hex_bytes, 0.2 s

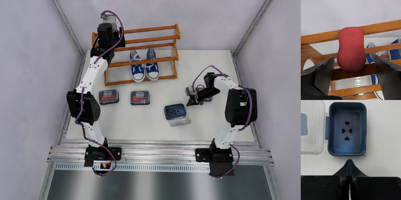R 213 892 438, -79 59 -16, -20 0 98, 0. L -204 648 728, -2 30 95, 100 2 1, 76. Camera 960, -1 88 47, 100 1 0

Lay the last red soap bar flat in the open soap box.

800800800800800800FFF8047FF7FC80080080034D
